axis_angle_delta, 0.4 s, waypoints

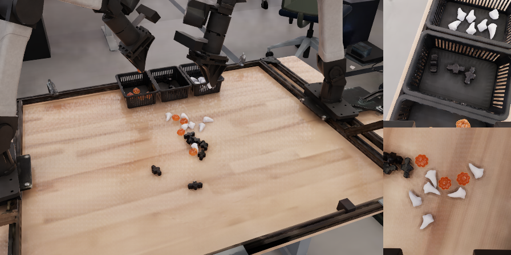R 119 -118 108, -9 33 -94, 97 26 0, 14. L 288 59 108, 15 -55 -82, -97 -25 0, 19. Camera -727 264 595, 77 -29 -57, -35 -94 0

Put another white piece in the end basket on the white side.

right position: 13.6 -3.2 1.3; rotation: -0.31 -0.02 -0.95 8.8; gripper: 0.0
left position: 3.2 0.4 -7.1; rotation: -0.08 0.11 -0.99 8.4; gripper: 0.0
